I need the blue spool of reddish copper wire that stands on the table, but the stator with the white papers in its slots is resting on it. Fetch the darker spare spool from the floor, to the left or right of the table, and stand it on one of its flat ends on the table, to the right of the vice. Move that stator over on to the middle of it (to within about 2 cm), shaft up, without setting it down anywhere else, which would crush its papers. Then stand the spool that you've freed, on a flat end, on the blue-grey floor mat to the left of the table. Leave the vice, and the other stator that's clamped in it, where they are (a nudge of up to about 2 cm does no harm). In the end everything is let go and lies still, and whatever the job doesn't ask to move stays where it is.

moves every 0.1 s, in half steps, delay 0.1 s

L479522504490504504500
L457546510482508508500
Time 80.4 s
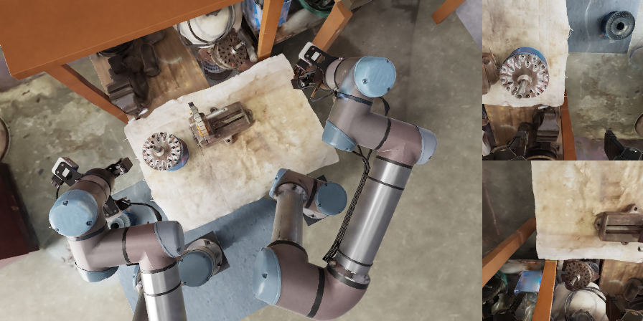C580 R548696351479586547410502456088 L405702281478588541411499454088

L422584511467514512500
L396612512456518517500
L374640501446524515500
L361656491441526513500
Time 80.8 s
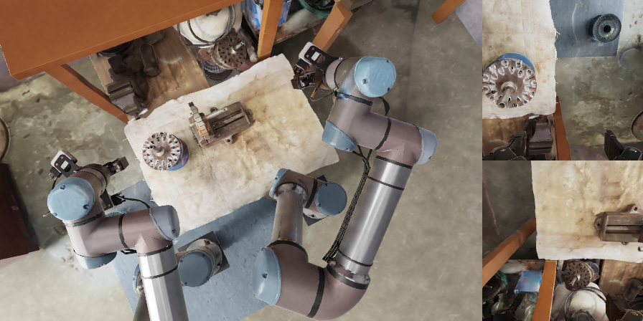C580 R548696351479586547410502456088 L397710282475592532409490459088

L356666476439530507500
L355672465436530502500
L357674454435534495500
L360676447435534491500
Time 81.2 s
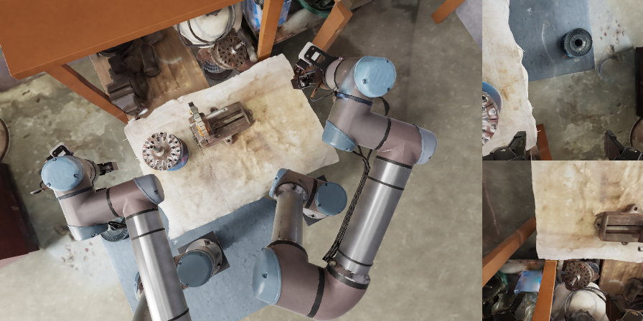C580 R548696351479586547410502456088 L380729280474596511406477474088

L360676445434538482500
L361674443433540475500
L364678447432542466500
L366680447433544458500
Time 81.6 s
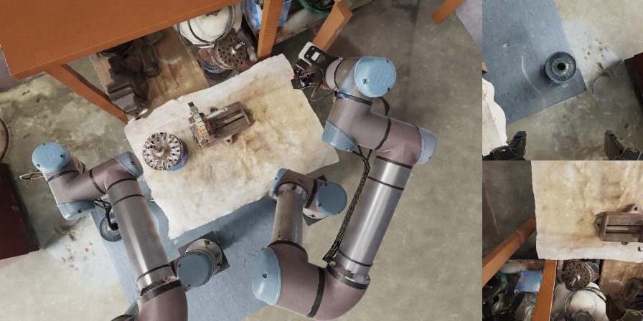C580 R548696351479586547410502456088 L363750274479597487402479495088

L371684456434546449500
L373686461437546442500
L381692469440546435490
L385696475443544429490
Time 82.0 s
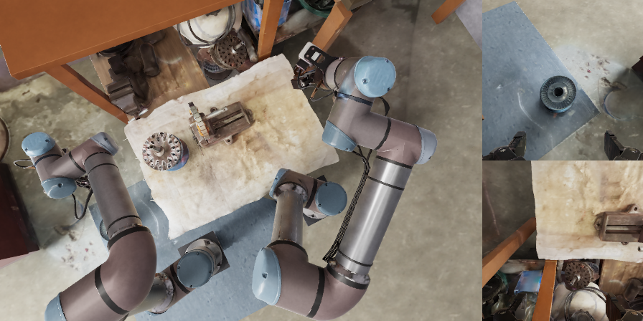C580 R548696351479586547410502456088 L348772269493593463401500517088

L395702481447542424485
L402706486450540421485
L416712489452538418484
L428714492455536415489
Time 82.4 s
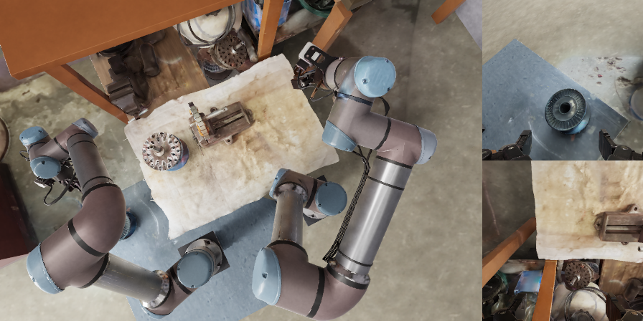C580 R548696351479586547410502456088 L335796267511581442411534530076

L444718490458532412486
L458722487459530410489
L477722478462526409486
L494722467464524408490
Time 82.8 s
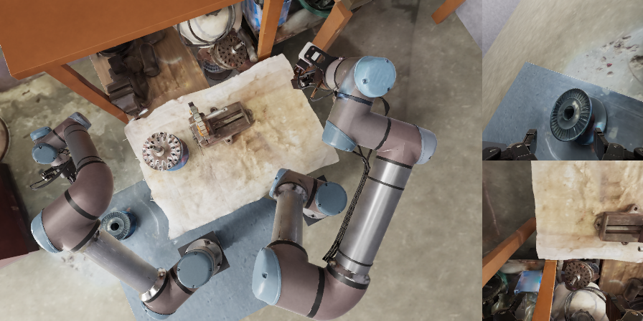C580 R548696351479586547410502456088 L327821266528561426434569532065

L513712453468520409488
L525702443471516413491
L533672440474512425491
L535642441481508436494
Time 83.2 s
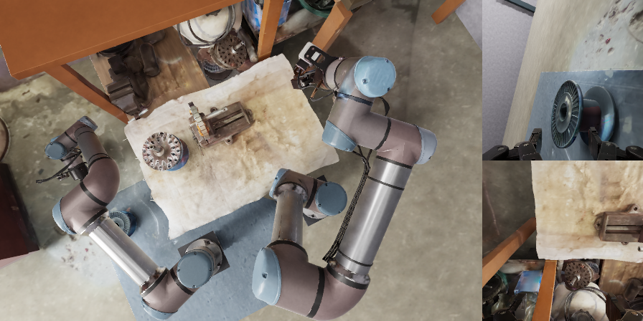C580 R548696351479586547410502456088 L327847261539537416468591525056

L527598455486506455495
L519560469492504471500
L511534483495502485500
L506516491499500493500
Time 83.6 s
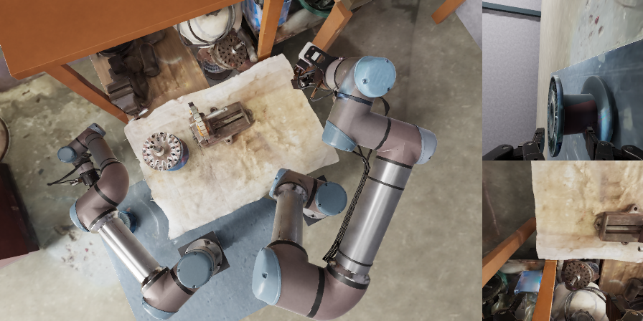C580 R548696351479586547410502456088 L330860256543522413488597519050

L502508496
L501504498
hold
hold
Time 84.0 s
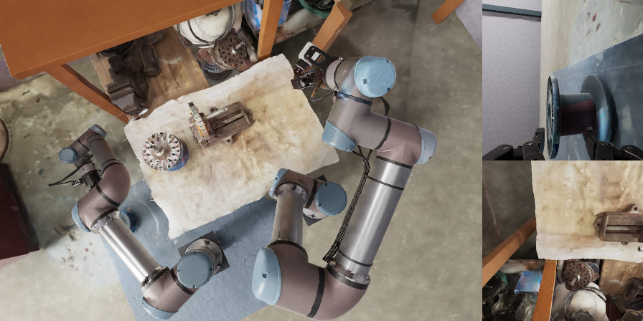C580 R548696351479586547410502456088 L331862255543521412491598519050

hold
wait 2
L504490491
L508482480
L516476466
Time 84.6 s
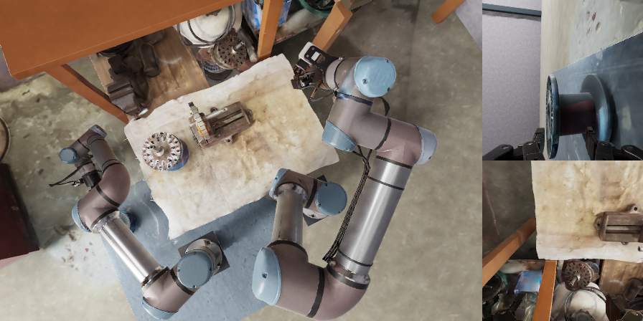C580 R548696351479586547410502456088 L331862255544521412491598518050

L521472453
L529482440
L532492431
L532500431
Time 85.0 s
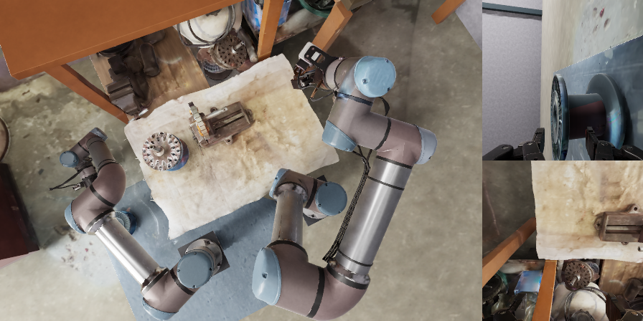C580 R548696351479586547410502456088 L334860249544521413491598518050

L532504433
L524504452502502501460
L515502467502502501460
L509500482502502501460
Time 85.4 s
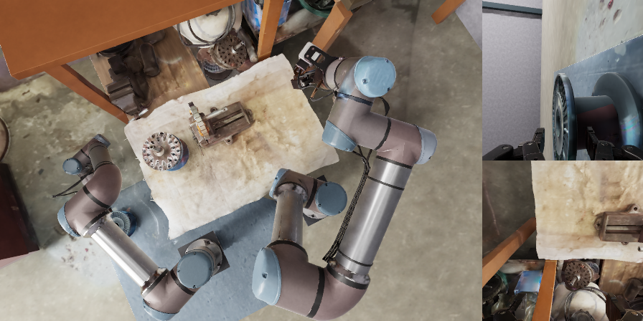C580 R548696351479586547410502456088 L338860242544521412491598519050

L503498493
L500496496500500500460
L498494499500500500473
L497492501500500500486
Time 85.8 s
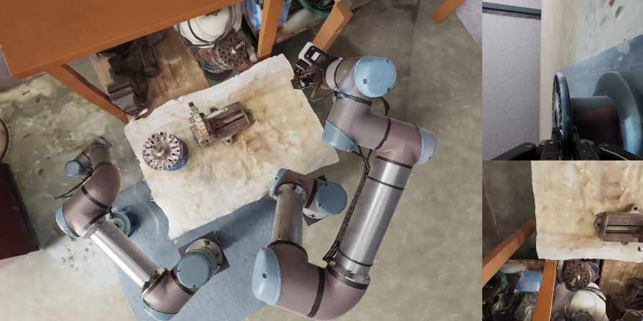C580 R548696351479586547410502456088 L339860240543521412491598519015

L497492503500500500486
L497476503500500500486
L496460505
L495426507
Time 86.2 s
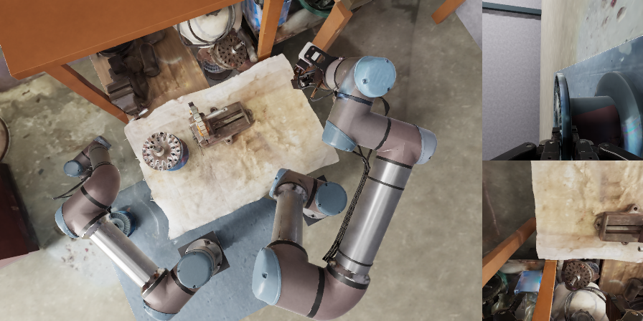C580 R548696351479586547410502456088 L339859240543521412491598519014

L495396507
L498360506
L499332502
L501314503
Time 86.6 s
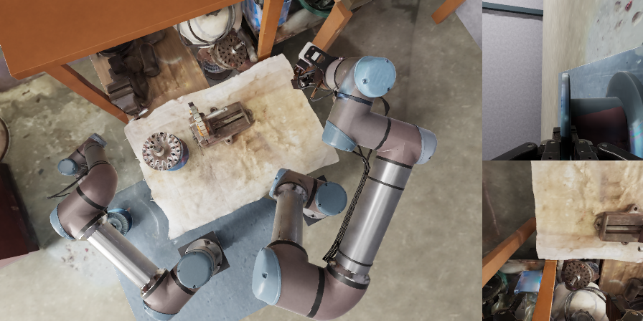C580 R548696351479586547410502456088 L338848240543522412490598519012

L502304501
L502306501
L502312501
L503336499
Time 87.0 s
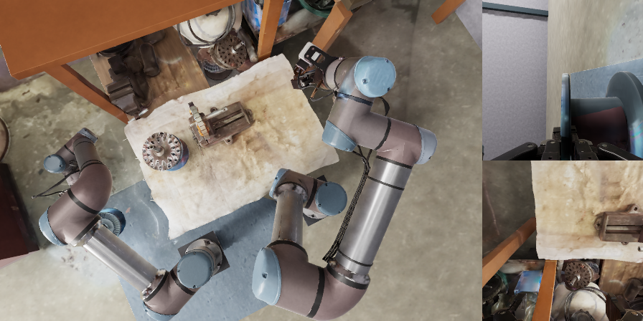C580 R548696351479586547410502456088 L338826240543522412490598519012

L505358498
L503400499
L503436499
L502464501
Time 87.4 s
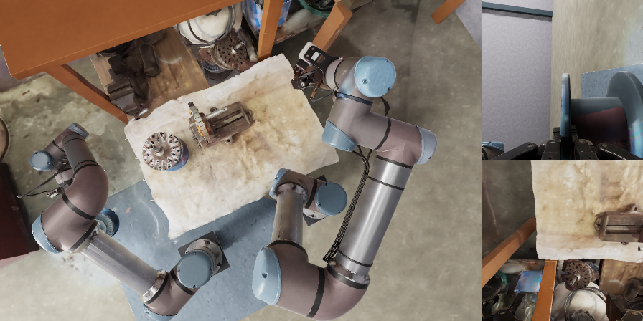C580 R548696351479586547410502456088 L338809240543522412490598519012

L501482503
L501490503
L499494502
L499496502
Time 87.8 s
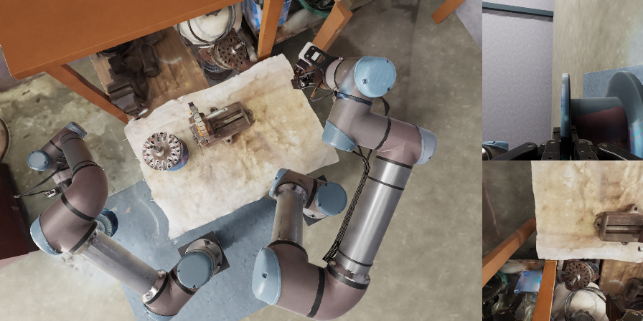C580 R548696351479586547410502456088 L338805240543522412490598519012

hold
hold
hold
hold
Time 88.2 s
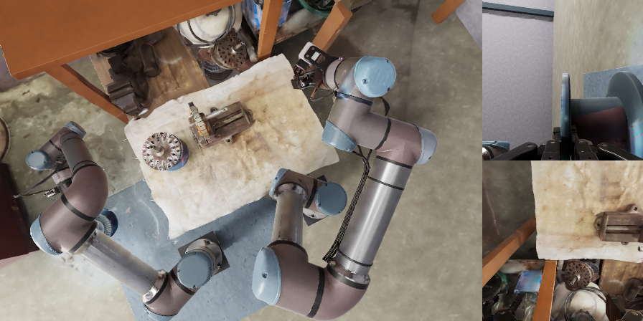C580 R548696351479586547410502456088 L338805240543521412491598519012

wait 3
R527506513496506498500 L511474494498504499490
R557510525494514498500 L522444488494508498490
R603520540488526497500 L540394475491516496490
R641526551484534496500 L555352466486520497490
R673534553481540494500 L569320457484528496490
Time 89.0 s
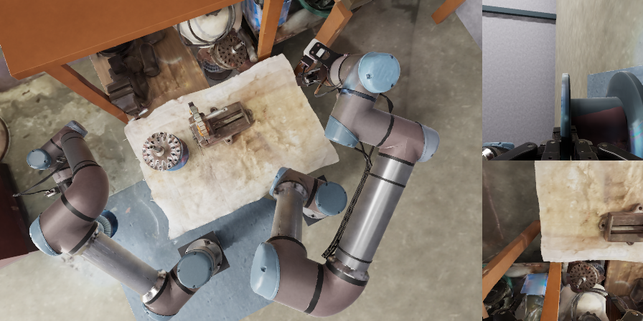C580 R554697353482587546408502461088 L341799239541519411492598517012

R695538551478544495500 L581300451483532495490
R708542541478546495500 L587288456482542497490
R716542532477548497500 L594280461480550496490
R720544516477548497500 L594278482480566496490
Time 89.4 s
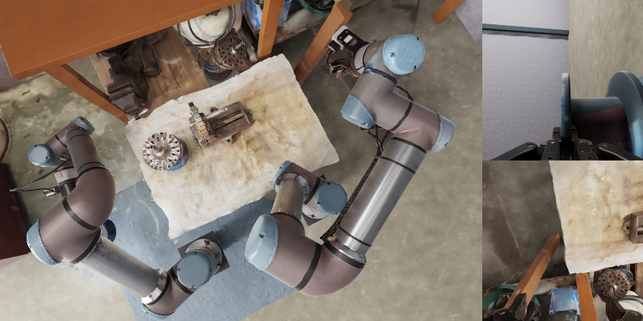C580 R576702359491591541403501477088 L350777234529512405496599511012

R723546504477548499500 L592276501482578497490
R723548489476548501500 L587286542484594498490
R721548478476546501500 L582296574485606500490
R719550462475546503500 L578318616489614500490
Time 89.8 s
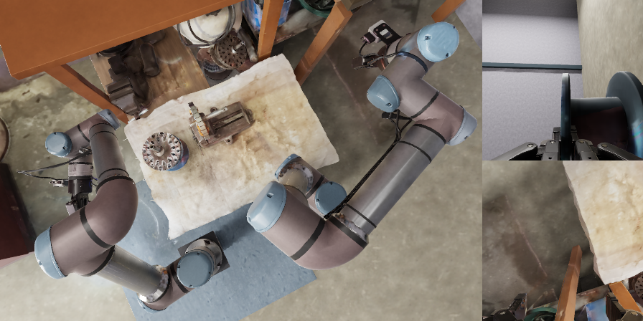C580 R602707361499595533400500497088 L361750235499504400499600504012

R717550450475546503500 L576338648493618501490
R711552437475544503500 L579360671496618500490
R708552425477544504500 L586376686497616501490
R702552412476544505500 L598390693497612501490
